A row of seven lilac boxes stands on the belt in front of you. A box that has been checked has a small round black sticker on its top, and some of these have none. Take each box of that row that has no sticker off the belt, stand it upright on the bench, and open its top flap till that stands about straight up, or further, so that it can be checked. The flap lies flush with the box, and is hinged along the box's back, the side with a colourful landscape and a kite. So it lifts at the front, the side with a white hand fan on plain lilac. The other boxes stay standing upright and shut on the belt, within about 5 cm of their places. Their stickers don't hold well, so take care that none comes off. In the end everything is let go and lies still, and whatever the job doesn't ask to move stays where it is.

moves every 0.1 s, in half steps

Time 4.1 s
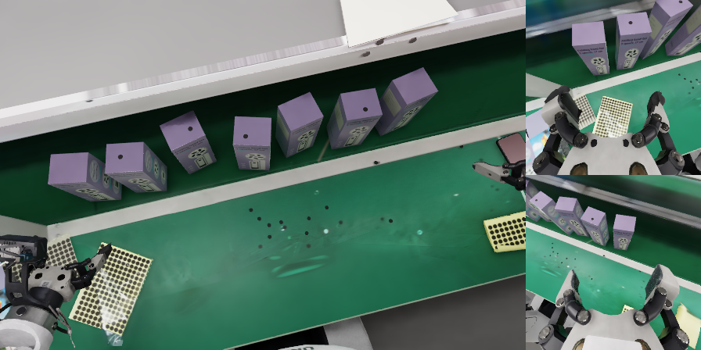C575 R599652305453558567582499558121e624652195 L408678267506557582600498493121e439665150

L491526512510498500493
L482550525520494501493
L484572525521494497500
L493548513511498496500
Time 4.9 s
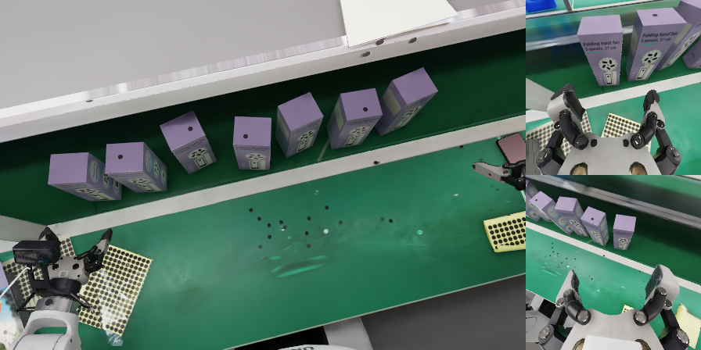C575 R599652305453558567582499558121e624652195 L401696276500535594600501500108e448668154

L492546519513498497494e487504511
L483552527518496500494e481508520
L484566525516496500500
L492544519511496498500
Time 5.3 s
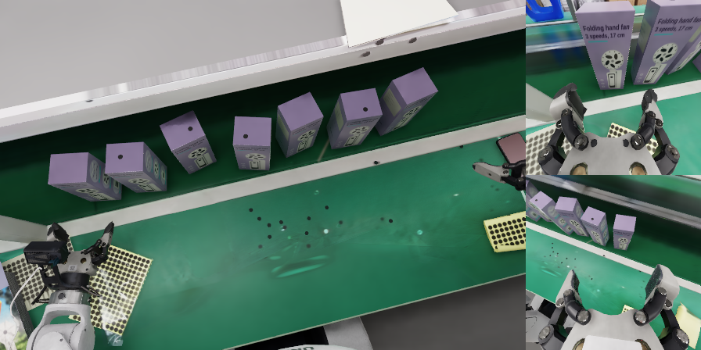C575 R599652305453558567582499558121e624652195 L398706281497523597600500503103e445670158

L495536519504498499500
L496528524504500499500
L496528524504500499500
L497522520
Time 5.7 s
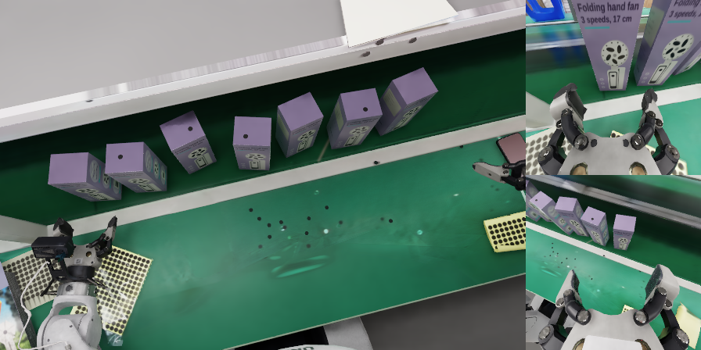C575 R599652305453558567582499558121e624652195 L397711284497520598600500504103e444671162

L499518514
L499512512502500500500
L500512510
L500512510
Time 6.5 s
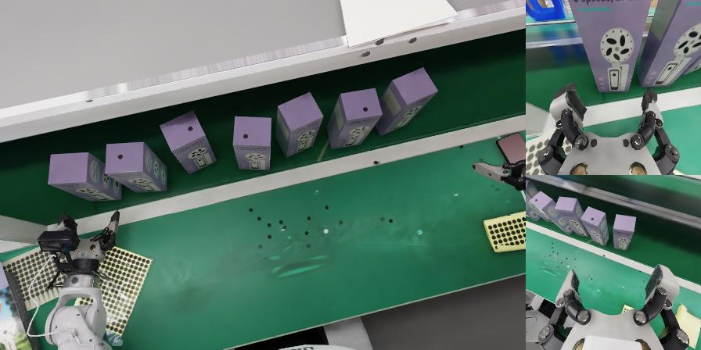C575 R599652305453558567582499558121e624652195 L397716288495519598600500505103e442672167

hold
hold
hold
L500504527
L500508551
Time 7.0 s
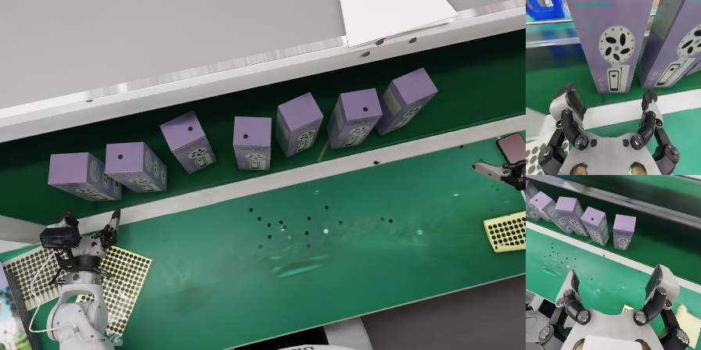C575 R599652305453558567582499558121e624652195 L397717291495519598600500505103e441672169

L500506560
L497506555
L499502533
L499500522
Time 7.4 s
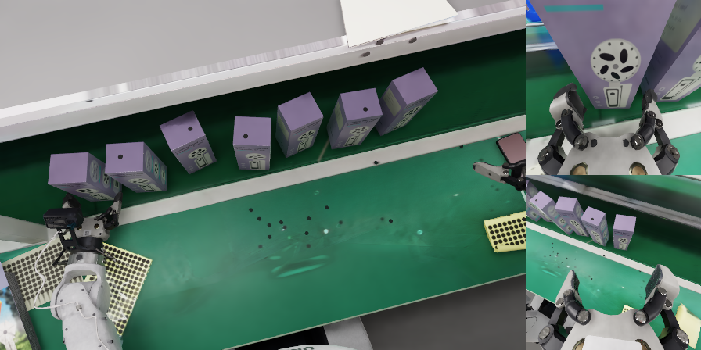C575 R599652305453558567582499558121e624652195 L397718300495519598600500505103e439673178

L498504518
L499500514500500500460
L499498504500500500460
L498500500500500500470
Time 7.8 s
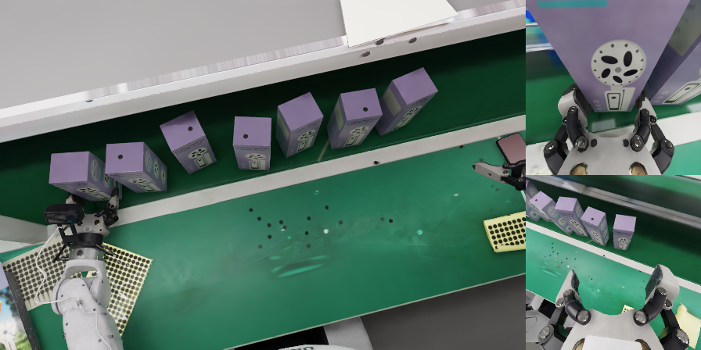C575 R599652305453558567582499558121e624652195 L397718302495518598600500505082e438673179

L500502500500500500478
L500502500500500500479
L500502500500500500480
L500500500500500500480
L500490500
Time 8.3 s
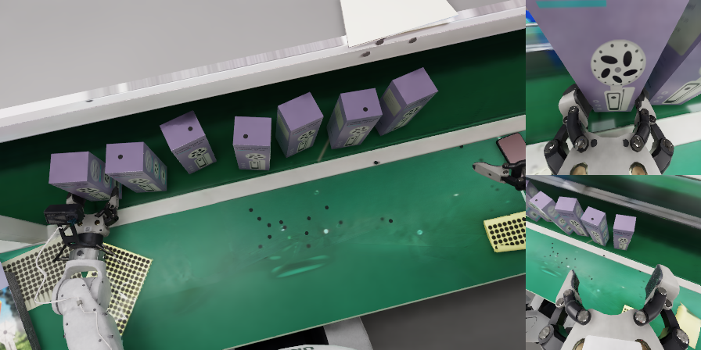C575 R599652305453558567582499558121e624652195 L397718302495519598600500505081e439673179

L500480500
L499462494
L496446489
L496458493
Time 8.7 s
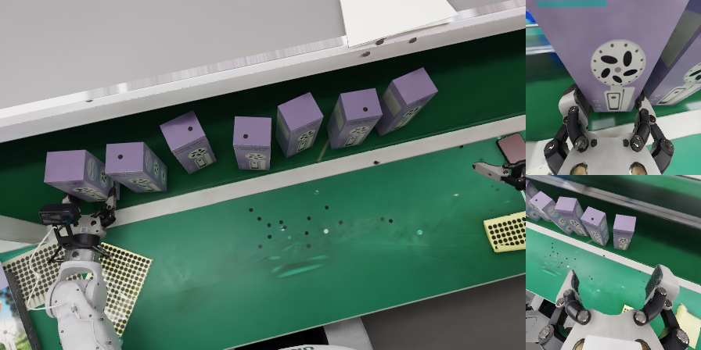C575 R599652305453558567582499558121e624652195 L397712301496520598600500505081e440673176

L496480499
L498492500
L498492500
L498492501
L498492501
L498494501
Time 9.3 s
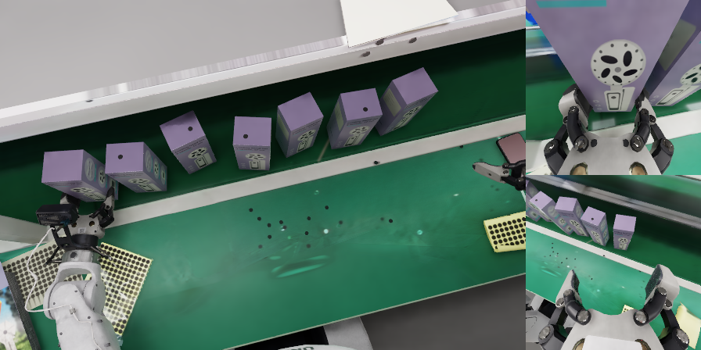C575 R599652305453558567582499558121e624652195 L397711301495519598600500505081e440673176

L500494502
L500496502
hold
hold
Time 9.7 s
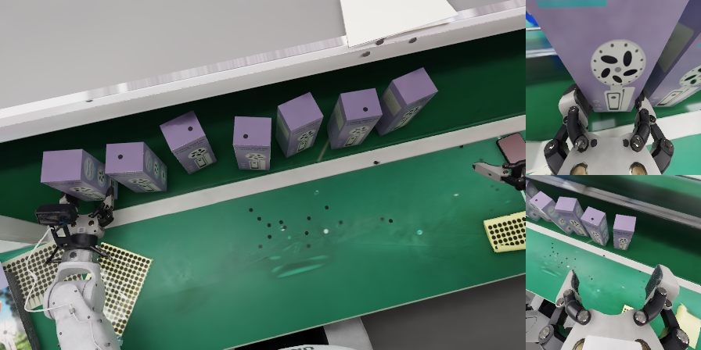C575 R599652305453558567582499558121e624652195 L397711301495519598600500505081e440673176

hold
R472506489502490500480 L504500474
R443512480504478501480 L507500450
R432516476503476503487e505486479 L508506440
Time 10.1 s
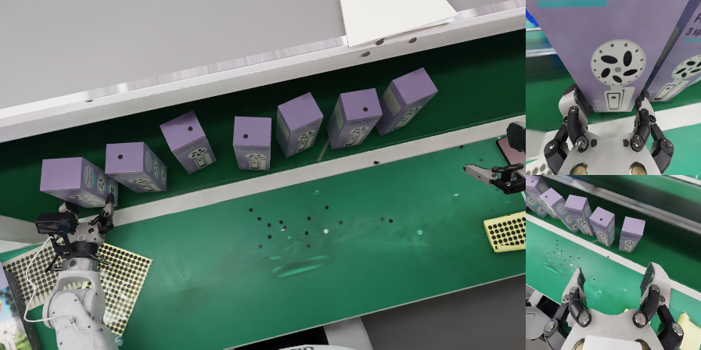C575 R592653303447556564576498565102e623652194 L398710295495518598600500505081e442673171

R434516476503476503479e509482478 L522506450498502501490
R433520472504474501480 L534502459500504500490
R434516474504476501488 L539502464
R434516476503476503479 L548504472498504500490
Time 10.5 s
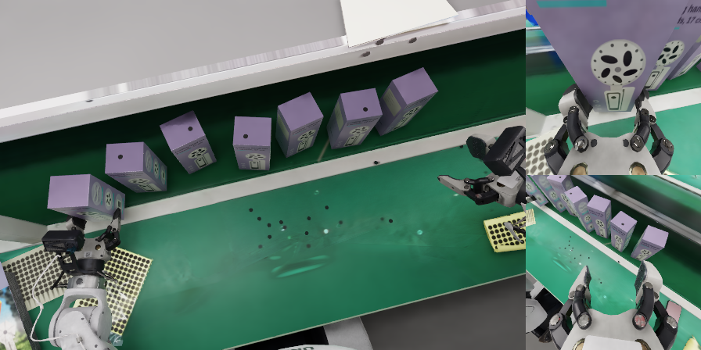C575 R578656298436554555564497577079e623651192 L403710287497518598600500503081e446671163

R430516475503476503481 L557504476498506501490
R434514476504476501488 L556504478500506500490
R432512476506478501483 L560504481500506500490
R432514476503480503485 L563504484498506500490
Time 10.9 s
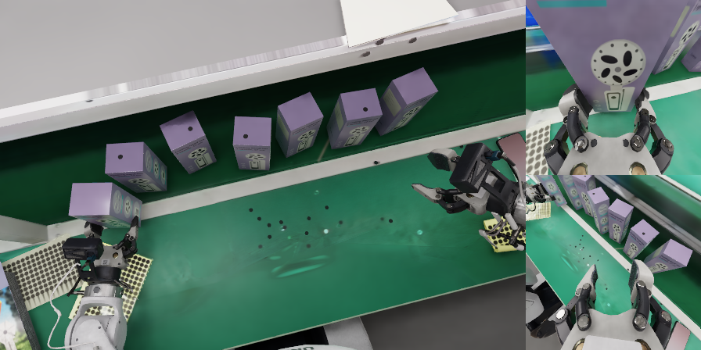C575 R565659293428552546551495586054e623652192 L415710283501518598600500499081e451670158

R430512475503480503491e503498503 L565502484
R432512476504482501487e505496505 L563504484500506500490
R429516471502482500487 L565504484500506500490
R428516473501482502492 L565504486498506500490
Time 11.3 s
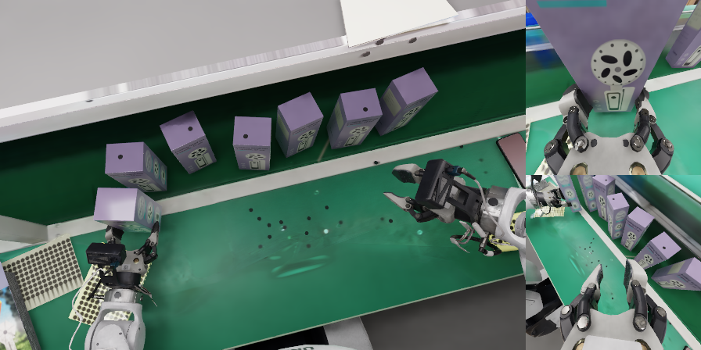C575 R552662288422550537540493592038e622653193 L427711281504518598600500495081e456668153

R428512475503484503489 L567500487500506498490
R428512475504486501490 L565500486500506500490
R428510473503486503494e505500515 L565502484498506500490
R455504483501490502500e512490511 L542502489
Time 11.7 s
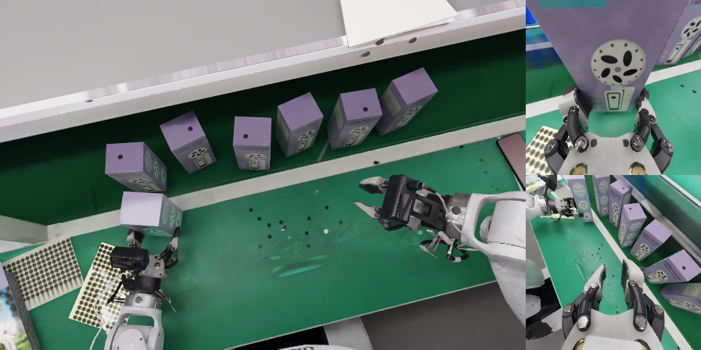C575 R539664284418548532532491594028e622654196 L437711278508519598600500492081e460665150

R457510482500492500493 L541502491500504500490
R441512478502492500493 L552502490
R428510473501488502495 L567502487500506498490
R453504483501492502500e504500519 L544500490e497492485
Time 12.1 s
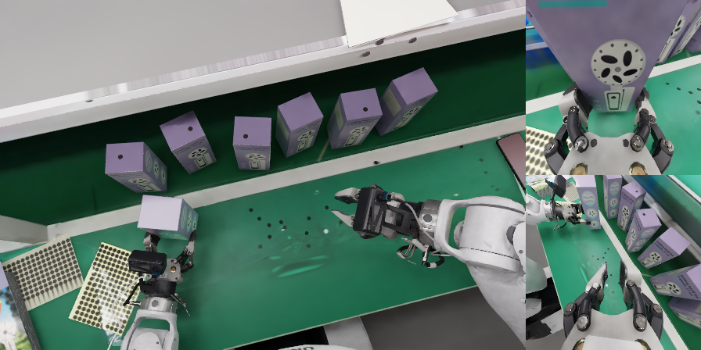C575 R529667280417548527526491596021e621656199 L447711276511518598599500489081e464664147

R454506485502494500494e504500519 L541500493e497492485
R441512478502492499494 L551502491498504501490
R429512471501490502500 L568504491498508500490
R453504483501494502500 L543502494
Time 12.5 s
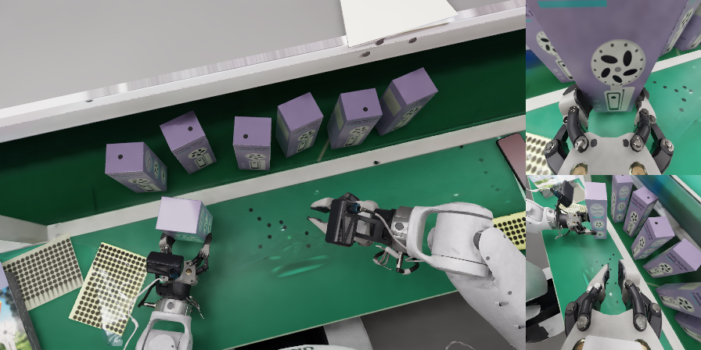C575 R517669276415548523521490597015e619658203 L457711275514519597599500486081e464662145

R453504483501494502495 L539502499
R441510480502494500495 L547502501
R428512473500492502500 L561502502500502498490
R451504482501494502500 L541504499e493500496
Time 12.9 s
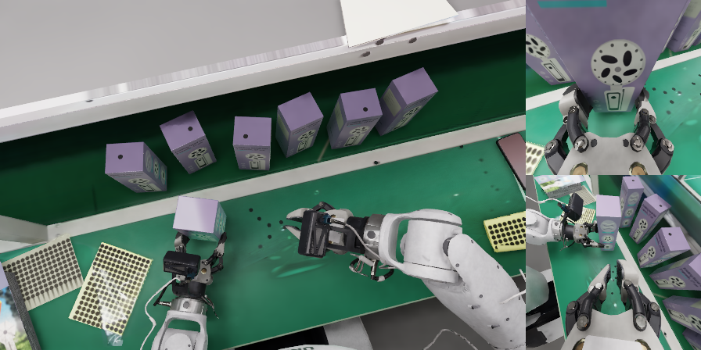C575 R506671272414547520517489598010e614663207 L465711275514518597599500486081e467661145

R453504483501494502500 L533508501e486502499
R441510480502494500500 L536512504
R434512476500492502500 L541510508
R453506483500494502500 L530506505
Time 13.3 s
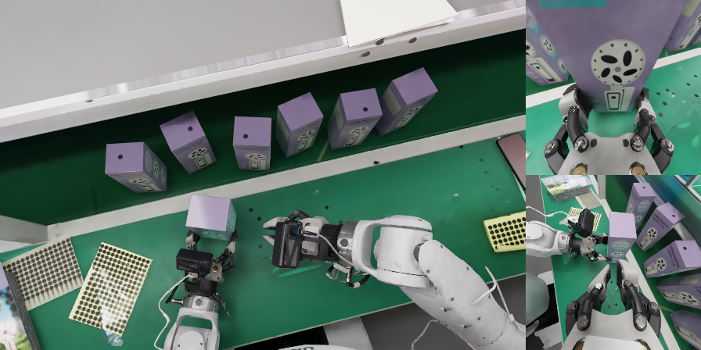C575 R496674268413546517513488598010e607668209 L471712276514518597599500485081e466662145

R463506489500496500491 L516508502
R463506489500496500491 L508510500e483506502
R466506488 L506510501e481506502
R472504489502496500500 L508510500
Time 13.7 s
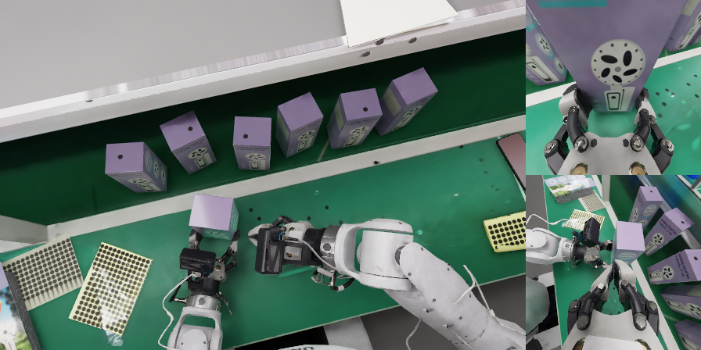C575 R489675266413546515511488599000e602671211 L472714277514518597599500486081e465662146

R477504493 L506510499
R481502495 L506508499
R485502494 L504506499
R489502495 L504504499
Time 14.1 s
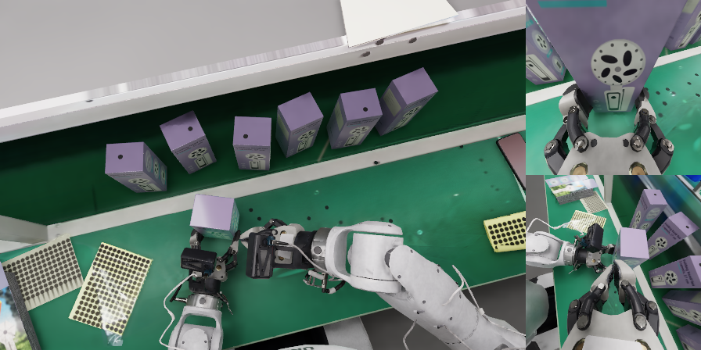C575 R486675265412546514510487599000e600672212 L472715277514518597599500485081e465663146

R490502498500498500500 L504504499
R490502498 L504506499
R488502497 L504506499
R489502495 L505506497e488502499
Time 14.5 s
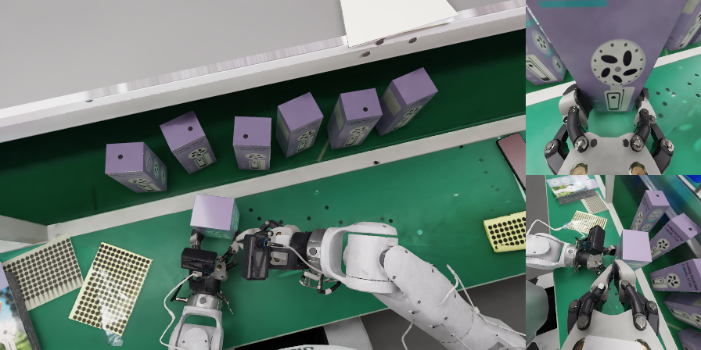C575 R484676264412546514509487599000e599672212 L472715277514518597599500485081e464663147

R494502499 L505506497e488502499
L505506497
L504506499
L504506499
L504506499
L503506497
L503506497
L502506499
L502504499
L502506499
L502504499
L502504499
L502504499
L502504499
R478510505500498500500 L502504499
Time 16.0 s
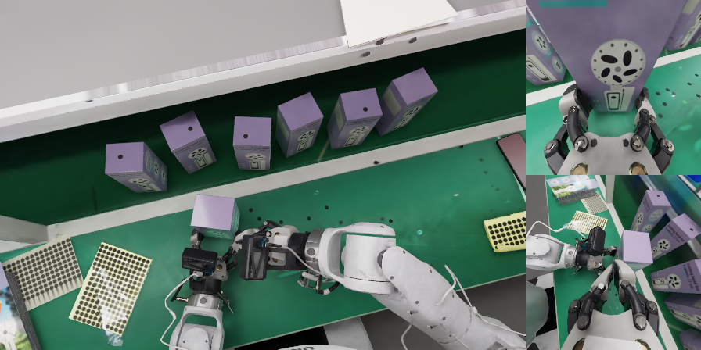C575 R483677264412546514509487599000e597673212 L472715277514518597599500486081e463663147

R456522510 L502504499
R451520507 L500504498
R458514503 L502504499
R476506507 L502504499
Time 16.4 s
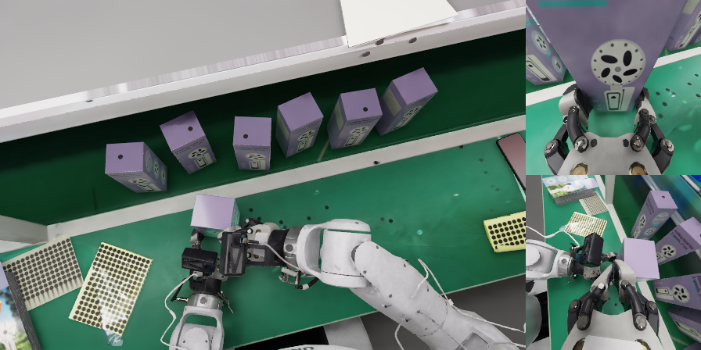C575 R475680266412546513508487599000e590675215 L472715277514518597599500486081e463663147

R489502514 L502504499
R497498514 L502504499
R499496512 L502504499
R500492508 L503504497
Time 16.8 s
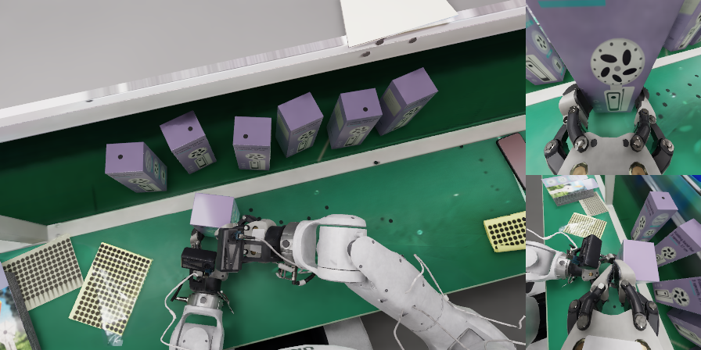C575 R474680267412547512507487599000e589675217 L472714277514518597599500486081e463663147

R500486508 L503504497
R502478509 L503504497
R502470511 L503504497
R501466515 L503506497
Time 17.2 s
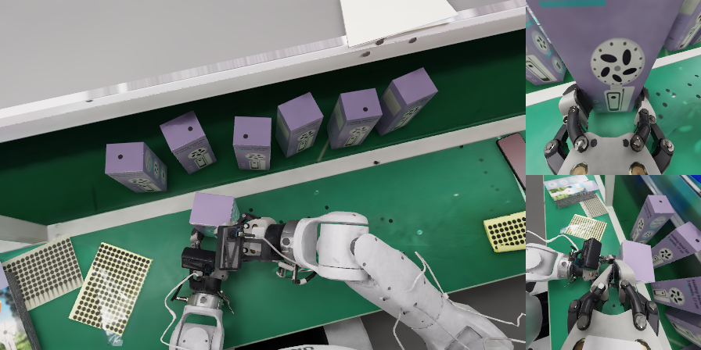C575 R474677268412547512507488599000e588676218 L472714277514517597599500486081e463663147

R502464519 L503506497
R502462525 L503504497
R503462530 L501506496
R506464534 L501506496
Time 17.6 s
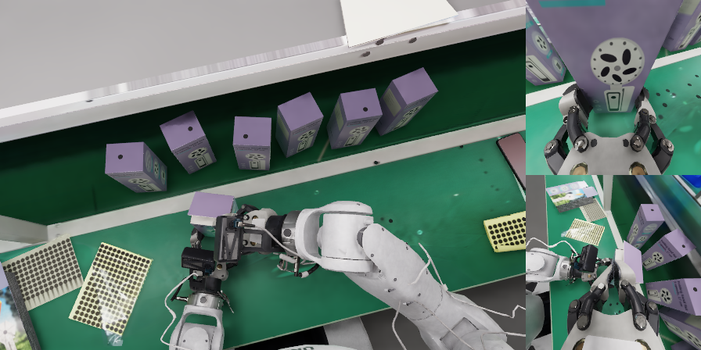C575 R474670271412546512507488599000e586675223 L472714277514517597599500486081e463663147

R507468539 L501506496
R506476543 L501506496
R508480545 L501506496
R509486547 L501506496
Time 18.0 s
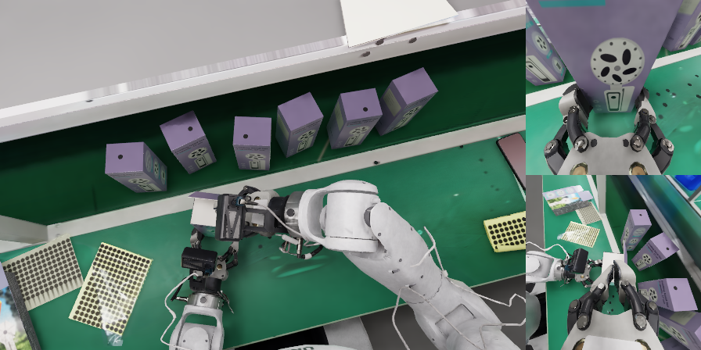C575 R475665279412546512507488599000e584674229 L472714277514517597599500486081e463663147

R509490547 L501506496
R508496545 L503504497
R507502541 L503504497
R505504532 L501504496
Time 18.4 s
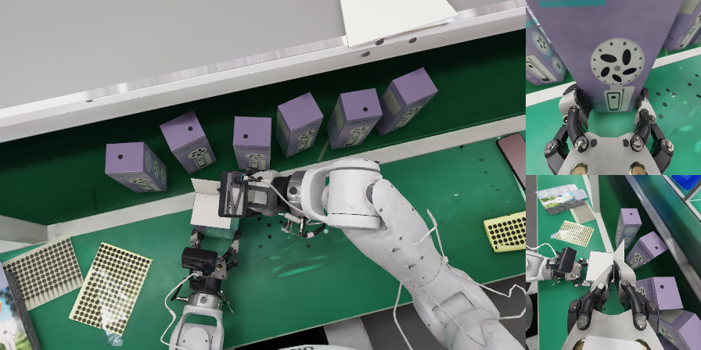C575 R476665287412547513508487599000e583673234 L472714277514517597599500486081e463663147

R505502524 L501504496
R497486493 L503504497
R492470465 L503504497
R491476467 L502504499
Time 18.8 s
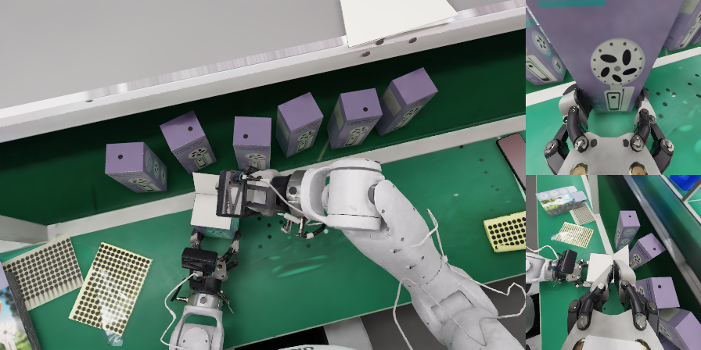C575 R476662286413547514509487599000e582672235 L472715277514518597599500486081e463663147

R497492485 L502504499
L502504499
L502504499
L502504499
L502504499
L502504499
L502504499
L502504499
L502504499
L502504499
L502504499
L502504499
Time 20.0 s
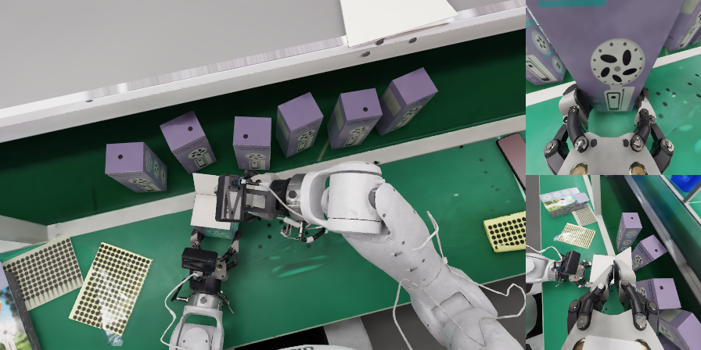C575 R475661284412546513508487599000e582673234 L472715277514518597599500486081e463663147

R521520499498510508514 L502504499498502500520
R544538496499518514509 L502504499498502500520
R556554490497522514515 L500500500500500500515
R556554488497524514508 L497488505
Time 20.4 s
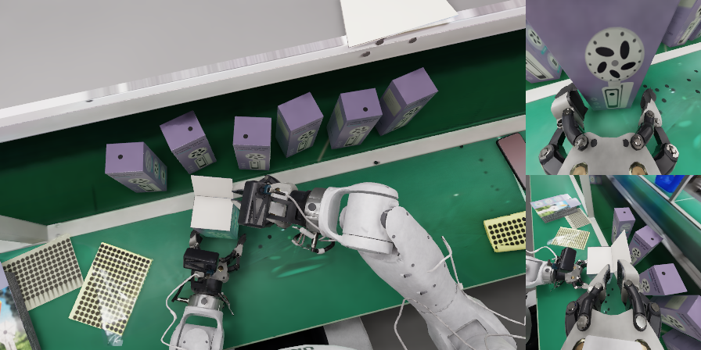C575 R482666284411539523519488597012e589675221 L473717276515520597599500484099e463663146

R556554488497524514515 L497490503
R556554488495524513510 L497492503
R555554492495524511515 L498496501
R555554494497524512510 L498498501
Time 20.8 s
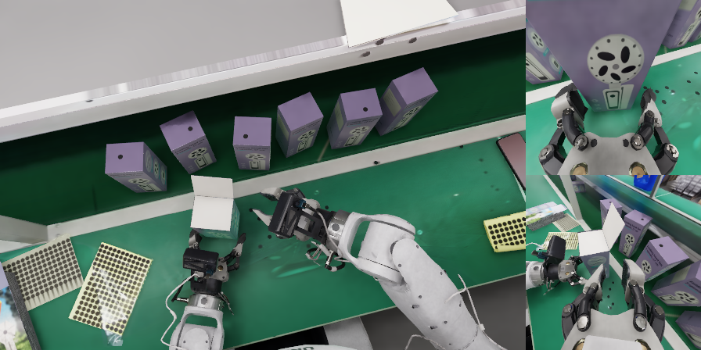C575 R493676284412530538537492592030e597673200 L473716277515519597599500485099e463663146

R548546499498520510515 L494490472500502500495
R540544503496518507510 L490482444500504500495
R533534508499516506506 L489484434
R531534509499516506510 L494464455498512501467
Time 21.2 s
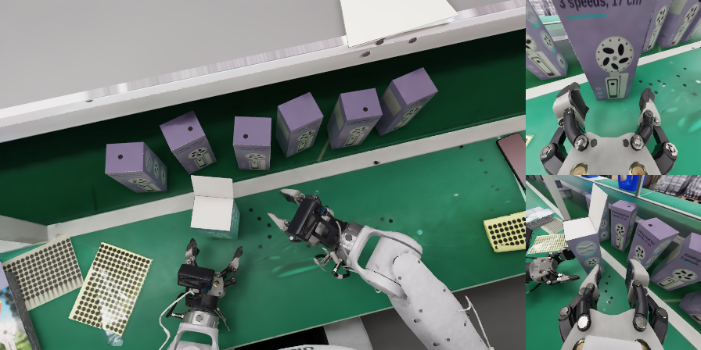C575 R501683285417524550550495587044e600669189 L472712269517518597599500483095e461659139

R531532516499518506510 L500442473496520501468
R531534516499518506506 L498430483498522501479
R532534520501520506510 L501430488497524503472
R535538527499522504509 L502430492497528505476
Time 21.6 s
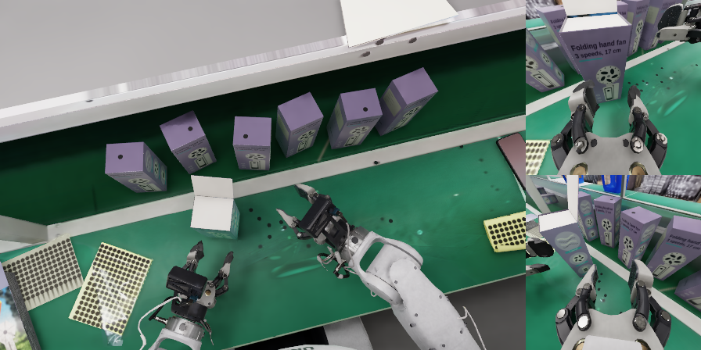C575 R508689288423520560561497579057e599668184 L473700264532521592595499467054e454654133

R526530520499516504506 L499444498499522504486
R529528527501518504511 L498446501500524508484
R536536539501524504510 L503442505498532510486
R538540550500526502515 L501434513500534510483
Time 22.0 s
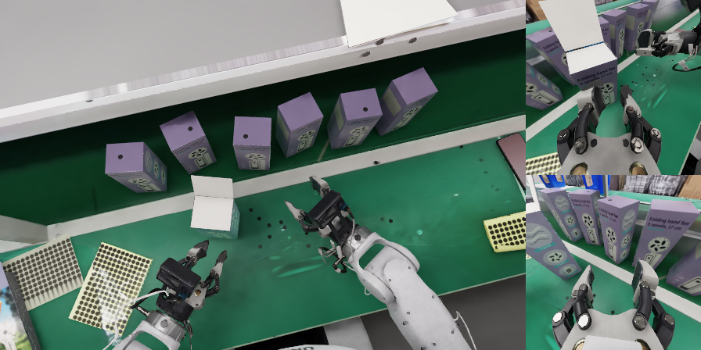C575 R516697296434518573574499567073e595669182 L474687264552525582584501446026e444655134

R534536555500526502510 L499438514500532510490
R520518538502518500506 L495462511500520508494e436510528
R520522538502518500510 L497462514500520510493e420508537
R525528549501522502510 L504460511497530512494
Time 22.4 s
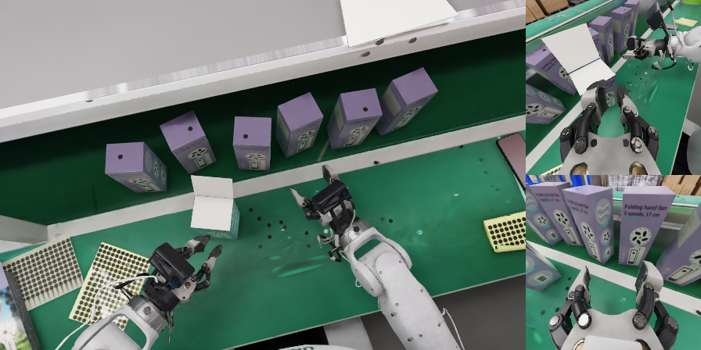C575 R521703305446518582583499555087e589671184 L475679265564530570573503432014e430658142

R516522537501514502506 L504462511502522509500
R510520535501512502508 L497468514500518508495e424494546
R511524540502514500507 L502468509498522508495e407484556
R510526537502512500505 L499470512500522510500
